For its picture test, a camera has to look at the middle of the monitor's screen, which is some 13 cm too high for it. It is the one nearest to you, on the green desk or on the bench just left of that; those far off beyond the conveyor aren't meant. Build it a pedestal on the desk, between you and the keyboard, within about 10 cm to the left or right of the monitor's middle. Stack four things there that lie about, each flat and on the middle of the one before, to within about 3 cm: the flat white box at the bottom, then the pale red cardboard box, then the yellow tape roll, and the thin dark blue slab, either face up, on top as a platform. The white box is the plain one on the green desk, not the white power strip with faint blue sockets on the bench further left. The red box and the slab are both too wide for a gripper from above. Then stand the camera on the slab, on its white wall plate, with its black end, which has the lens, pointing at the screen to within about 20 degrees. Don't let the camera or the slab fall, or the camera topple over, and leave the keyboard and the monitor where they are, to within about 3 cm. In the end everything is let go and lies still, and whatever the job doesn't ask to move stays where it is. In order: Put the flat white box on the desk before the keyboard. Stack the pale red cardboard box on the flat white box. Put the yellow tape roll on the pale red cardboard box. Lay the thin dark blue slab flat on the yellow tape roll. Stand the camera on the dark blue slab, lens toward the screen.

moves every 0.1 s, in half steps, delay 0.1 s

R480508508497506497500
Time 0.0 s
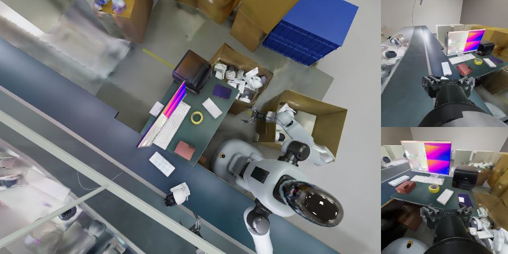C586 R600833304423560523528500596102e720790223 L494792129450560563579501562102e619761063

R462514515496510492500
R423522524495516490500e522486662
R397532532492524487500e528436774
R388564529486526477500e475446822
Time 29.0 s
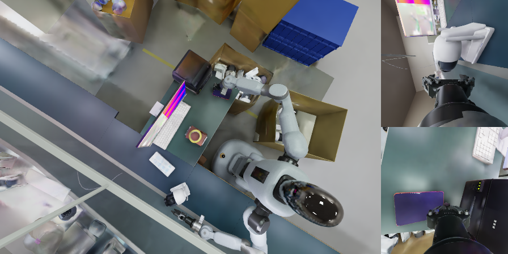C586 R552883366467594511411465530000e644762322 L467845117414524544514596474101e615789074

R547504486
R559504479
R569504476
R567504473e566494496
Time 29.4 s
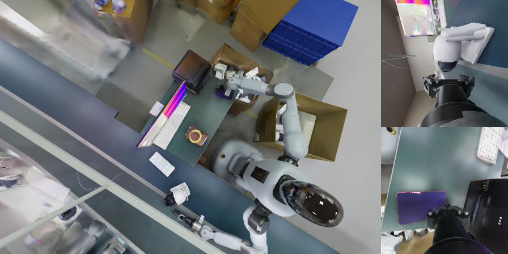C586 R560883364467594512411465530000e652761323 L467845117414524544514596474101e615789074

R567504473e564496495
R565504473
R551504479
R537504484
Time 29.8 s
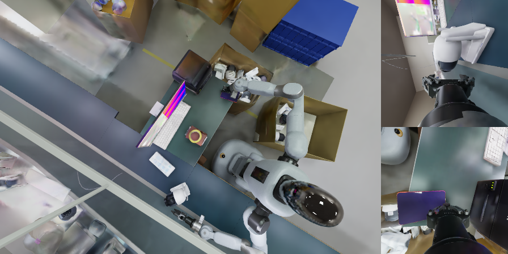C586 R572883360467594512411465530000e663759322 L467845117414524544514596474101e615789074

R520504490
R512504495
R505504497
R505504497
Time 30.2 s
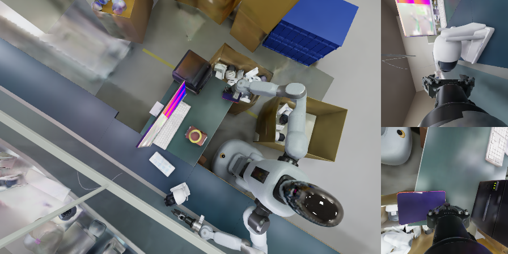C586 R575883359467594512411465530000e666758322 L467845117414524544514596474101e615789074

R507504498
R507504498
R505504497
R505504497
R496484501
R489462503
R486452506502500507514
R486450506504500514506
R525468493509500526507
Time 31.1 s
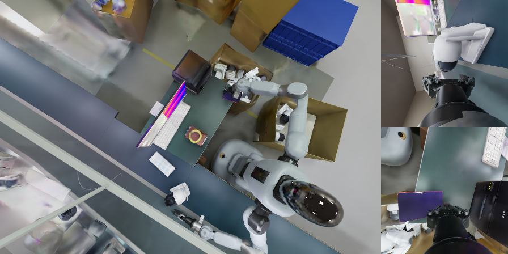C586 R575878359466593512411464530004e670755321 L467845117414524544514596474101e615789074

R549478484514500542500
R591496472514500547509
R598502464514500549508
R598502462513500550512
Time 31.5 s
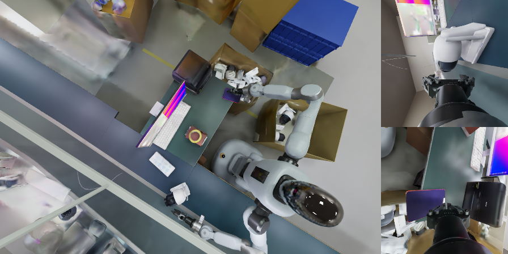C586 R584873357439576521427435524010e686750317 L467845117414524544514596474101e615789074

R600504463515498551509
R601510467516498549513
R601514474516500549509
R588530476516500549510
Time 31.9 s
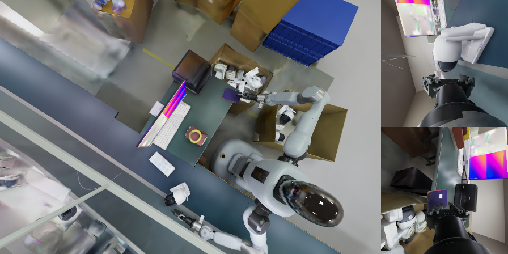C586 R602871350414543528459410514024e690753314 L467845117414524544514596474101e615789074

R576546478516498547507e462656475
R552552481515496538507e476660450
R545546496513502531505
R528532503510502522500
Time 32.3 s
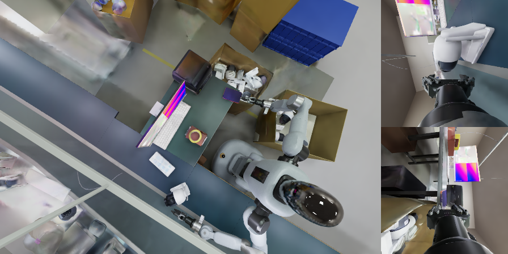C586 R614877345405510530491401504033e683778309 L467845117414524544514596474101e615789074

R518522504508500515500e532586420
R515502519508504509500
R511496525505508504500
R500492513
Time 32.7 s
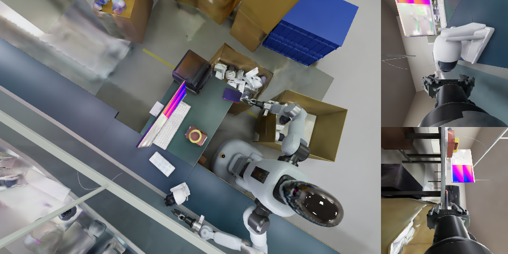C586 R617882344404501529499400501035e686794297 L467845117414524544514596474101e615789074

R498494508
R496494505
R496494505
R497496503
R499496504
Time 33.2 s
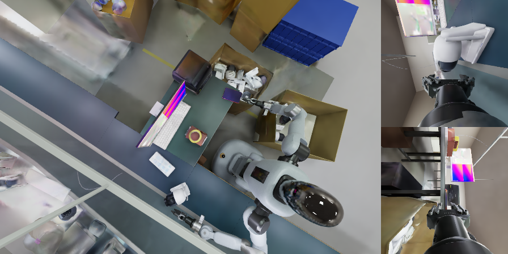C586 R617881345405500530500400500035e686794297 L467845117414524544514596474101e615789074

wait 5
R482500505
R463498509500504500500
R457496509500504500493
R463496505499502502493
R478498503499502502467e509504490
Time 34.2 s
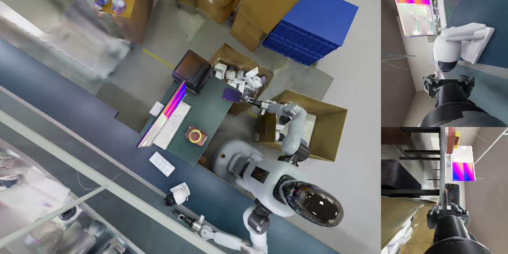C586 R611881347405500532500400500032e686793298 L467845117414524544514596474101e615789074

R489500501500502500470e515506486
R501502498498502499481
R501502498500500500493
R501500498500500500493
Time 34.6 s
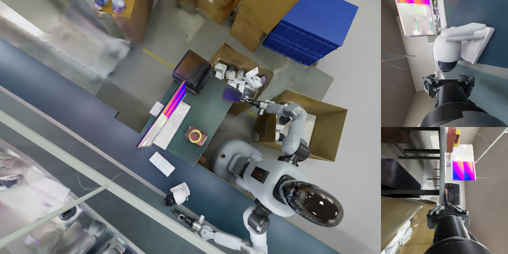C586 R609881348406500533500400500008e687793297 L467845117414524544514596474101e615789074

R500500500500500500493
hold
R496476494
R491454489
R472426470499498502493
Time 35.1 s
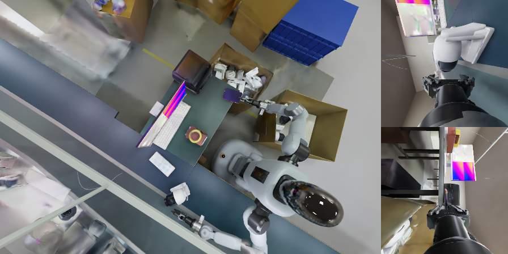C586 R609878347406501533499400499008e689790298 L467845117414524544514596474101e615789074

R454414447497494501493
R432418424497490503493e536430518
R423428412497488503493e527450507
R417434406497488503493
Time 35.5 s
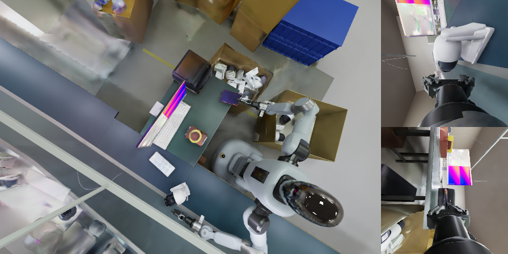C586 R599864337404501529499400499008e695776304 L467845117414524544514596474101e615789074

R418436409497488501493
R416438408497488503493
R412438407499488504493
R411444404499488504493
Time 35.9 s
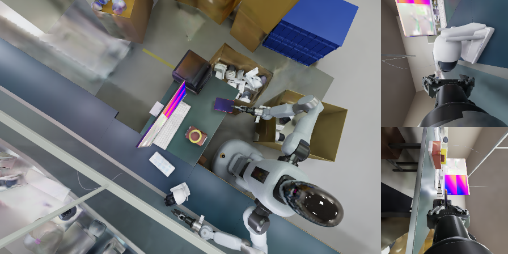C586 R583853319402502521498400500008e696770306 L467845117414524544514596474101e615789074

R411448404499486504493
R411456404499486504493
R409462404499488504493e497540484
R408472399497488503493e492556479
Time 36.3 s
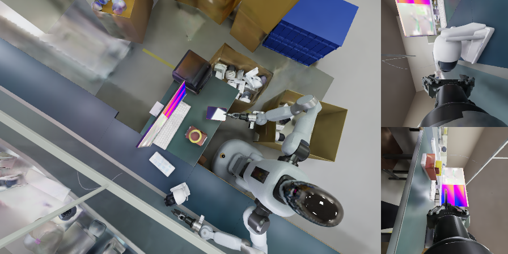C586 R566845301401501512499400499008e694772306 L467845117414524544514596474101e615789074

R410476402497490503493
R410482402499488502493
R408484399499488504493
R410490402497488503493
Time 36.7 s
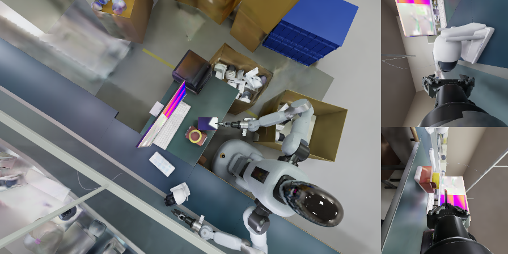C586 R548842281400501504499400499008e690784302 L467845117414524544514596474101e615789074

R410492402497488501493
R423502419499490502493e457570463
R438512432499492502493e462566461
R462528461
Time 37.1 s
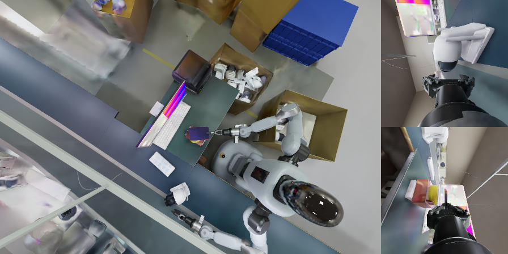C586 R532843263400500496500400500008e681797297 L467845117414524544514596474101e615789074

R478528478
R490518491
R496506492
R497498495
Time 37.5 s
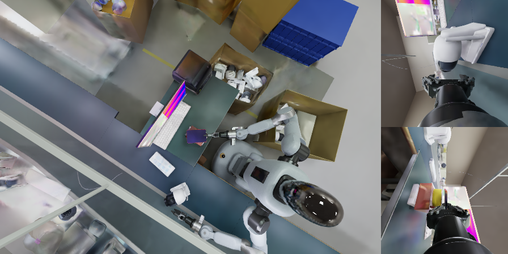C586 R528847260400501496499400500008e678803293 L467845117414524544514596474101e615789074

R497496495
R499496496
R499496496
R499498496
R499498496
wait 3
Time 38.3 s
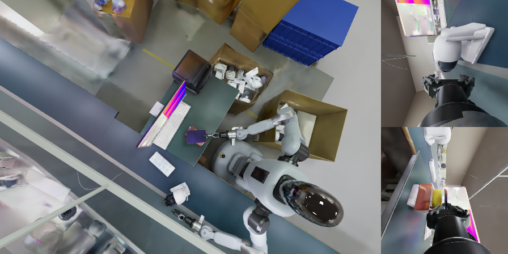C586 R528847259400501495499400500008e677803293 L467845117414524544514596474101e615789074

R497508501
R496516505
R498522508
R500520506
R501514503500502500517
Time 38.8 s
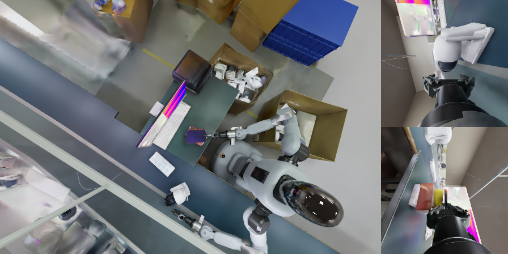C586 R527849260400500495500400500008e677804292 L467845117414524544514596474101e615789074

R501508503500500500517
R502508501501500498514
R503510503501500498505
R503508505
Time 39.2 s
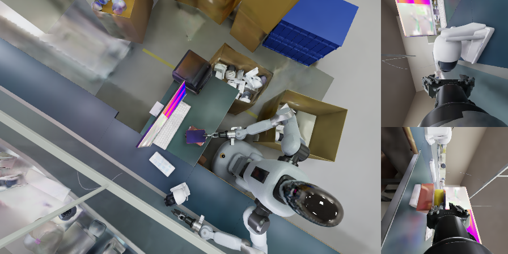C586 R527850259400499495501400500023e676805292 L467845117414524544514596474101e615789074

R503508505
R501506503
R501506503
R502504501
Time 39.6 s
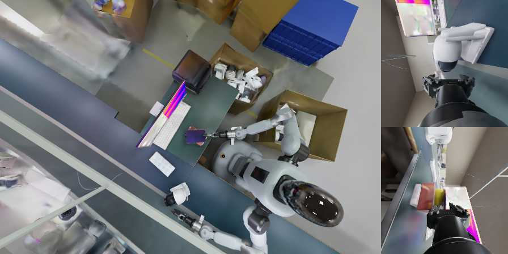C586 R527850260400500495500400500023e676804292 L467845117414524544514596474101e615789074

hold
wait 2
R521502500 L489506520500504500500
R542502501 L479514539500506500500
R556500503 L473516550500508500500
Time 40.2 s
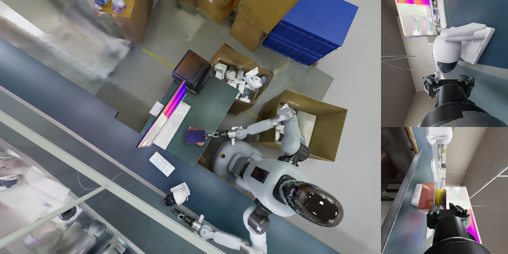C586 R530851260400500495500400500023e678803292 L466846120414524545513596474101e613790074

R557496506 L475518546498506499500
R564490531 L476516541
R569486554 L480514538
R565484565 L481512532
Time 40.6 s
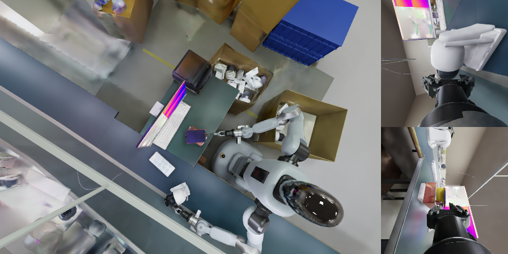C586 R542850264400500495500400501023e686796295 L461849129416524548513596474101e607794076

R563482560 L485510527
R545486544e530460510 L491504516500500500460
R529490528e522476503 L496502507500500500460
R512492510 L497500501500500500460
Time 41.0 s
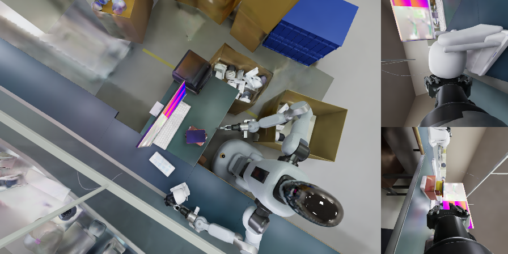C586 R553848275400500495500400500023e692786299 L459851133416525548513596474091e604797077

R503494505 L497498501500500500460
R498496499 L497498501500500500460
R498496499 L497498501500500500460
R498496499
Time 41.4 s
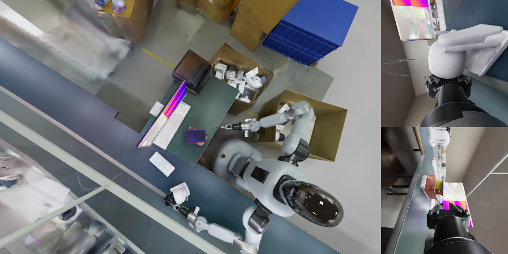C586 R554847276400500495500400500023e693785299 L459851133416525548513596474090e604796077

R498496499
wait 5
L501476504
L501452509
L503412522
L506390533
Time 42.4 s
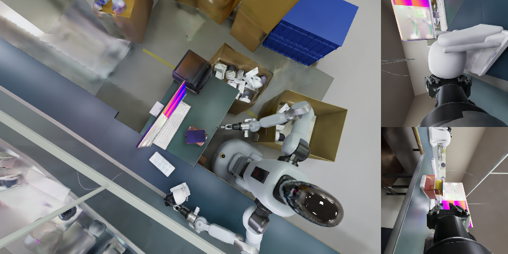C586 R554847276400500495500400500023e693785299 L459846134416526547515595473090e605795076

L517392566501512504490
L524404588501520504490
L530432604502524501490
L532446611502524501490e468480481
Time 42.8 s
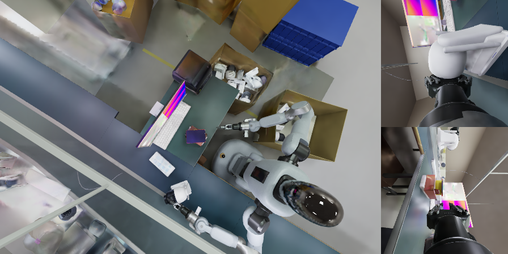C586 R554847276400500495500400500023e693785299 L462828147420525554512595472090e606790073

L533456613502524501490e459484483
L535458614499526502490
L533460613499526502490
L534458616502526501490
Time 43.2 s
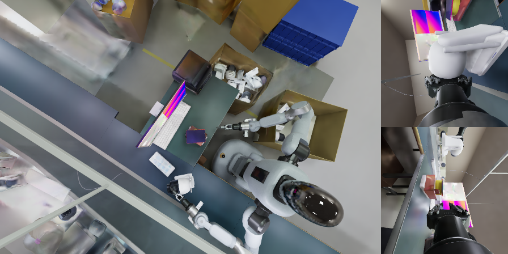C586 R554847276400500495500400500023e693785299 L468820169430526567507595470090e597788070

L535462614502524501490
L535462614502524501490
L535468614502524501490
L534470616501526503490
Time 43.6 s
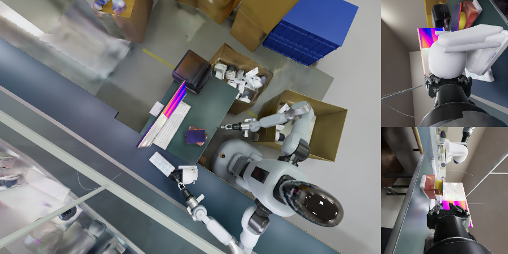C586 R554847276400500495500400500023e693785299 L475813191443525578502595470090e585788071

L535478614502526501490e412500518
L533480613502524501490e412506526
L531488613500524500490
L532490615500524500490
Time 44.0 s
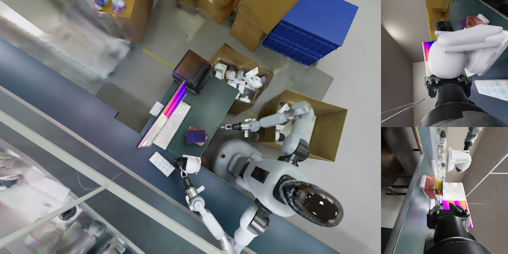C586 R554847276400500495500400500023e693785299 L482809215457525587496596471090e568790076

L531492613500524500490
L532494615502524501490
L530496615502524501490
L530498615502524501490
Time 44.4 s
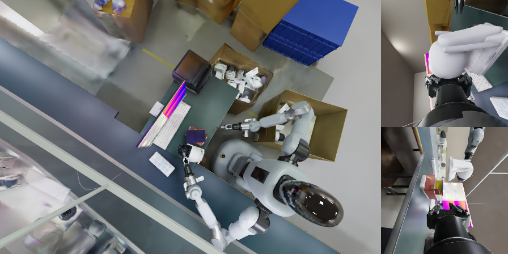C586 R554847276400500495500400500023e693785299 L489808238473525593491595471090e555798090

L529498614500522500490
L530500615501522498490
L526506601503520499490
L521518586500516500490
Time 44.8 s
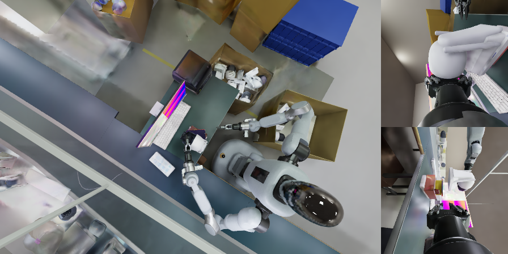C586 R554847276400500495500400500023e693785299 L496808261489525596486595474090e546806108

L511528556500508500490
L508528534
L504520514
L504504508
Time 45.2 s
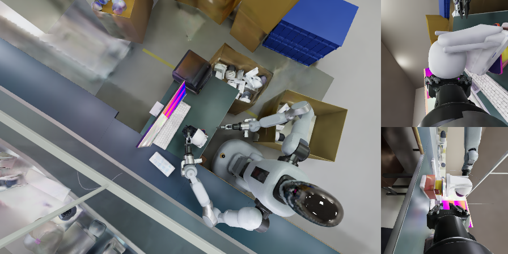C586 R554847276400500495500400500023e693785299 L498813271494526596484595474090e543808117

L501496504
L501494503
L503494503
L503494503
L501494503
hold
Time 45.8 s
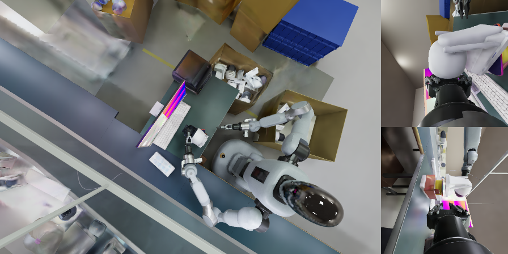C586 R554847276400500495500400500023e693785299 L498814271494525597485595474090e544809118

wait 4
L503516499
L501532496
L500538494
L499532496
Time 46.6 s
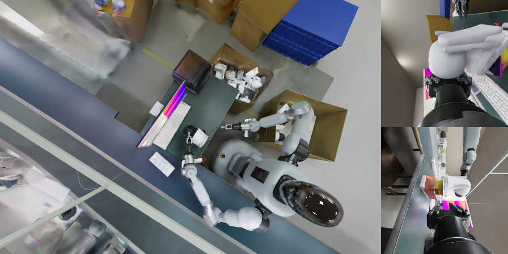C586 R554847276400500495500400500023e693785299 L498816271494524597485596475090e544809118

L500516500500500500514
L502512501498500499512e489490494
L501512498498500499511e489490494
L499512497
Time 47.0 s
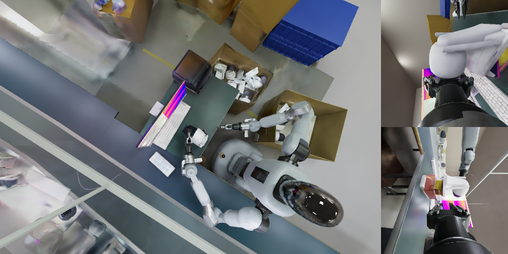C586 R554847276400500495500400500023e693785299 L498818271494524597485596476099e544809117

L499512497
L499512497
L499510497
L499508497
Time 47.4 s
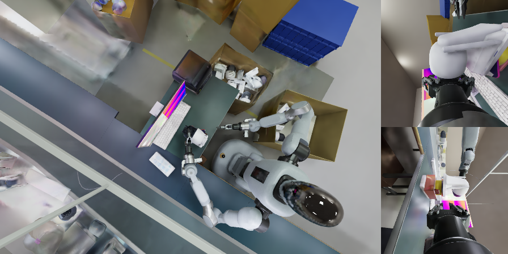C586 R554847276400500495500400500023e693785299 L498818271494524597485596476101e544809117

L499506497
L501504498
hold
hold
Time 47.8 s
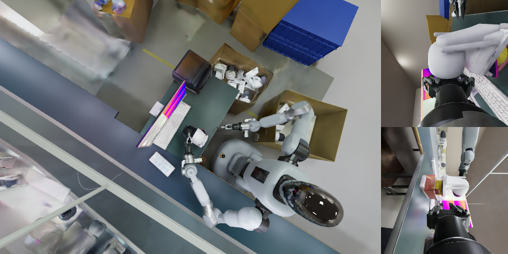C586 R554847276400500495500400500023e693785299 L498819271494524597485596475101e544808116

L494496487
L487492475
L481486467
L481482467
L476478457
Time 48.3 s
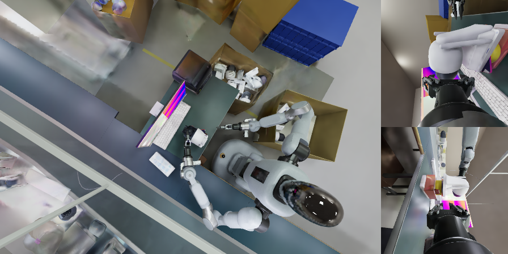C586 R554847276400500495500400500023e693785299 L496818266494525597485595474101e543806112

L471476447e486462453
L468476443e484458451
L472478449
L482480465
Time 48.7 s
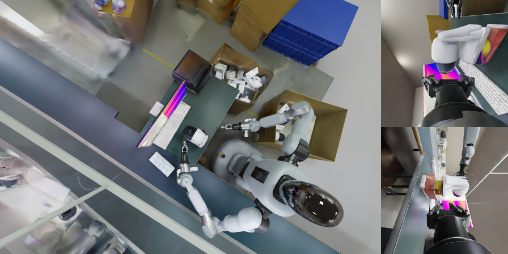C586 R554847276400500495500400500023e693785299 L490815255494525597485595474101e541800104

L487486475
L497492489e492482487
L499494497e492486493
L501496503
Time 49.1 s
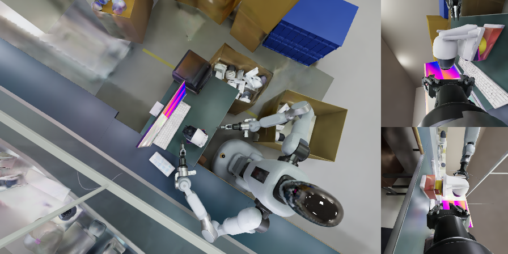C586 R554847276400500495500400500023e693785299 L487813250494525597485595474101e541796100

L501494503
L501494503
L499494502
L500496500
hold
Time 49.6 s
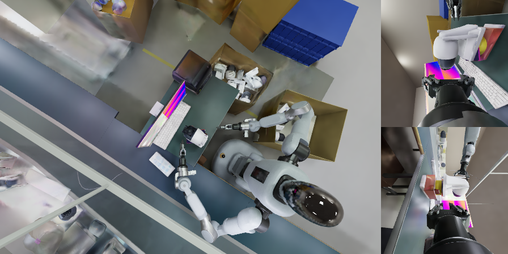C586 R554847276400500495500400500023e693785299 L488812251494525597485596475101e540796100

hold
hold
hold
hold
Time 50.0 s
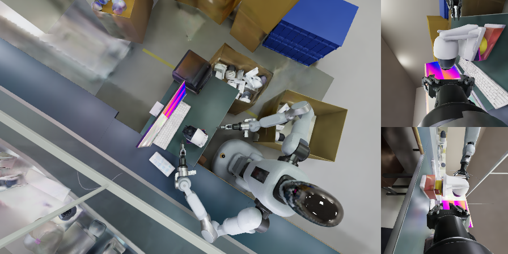C586 R554847276400500495500400500023e693785299 L488812251494524597485596475101e540796100

hold
hold
hold
hold
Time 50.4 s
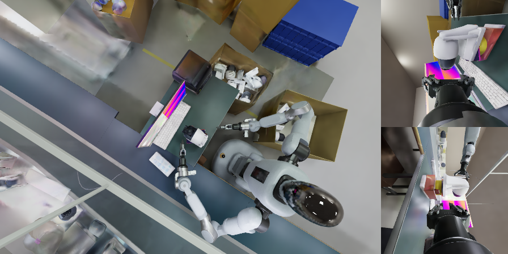C586 R554847276400500495500400500023e693785299 L488812251494524597485596475101e540796100

hold
hold
hold
hold
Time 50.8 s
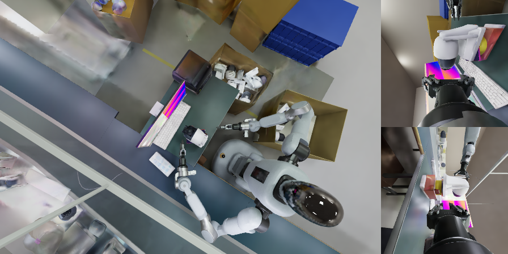C586 R554847276400500495500400500023e693785299 L488812251494524597485596475101e540796100

done
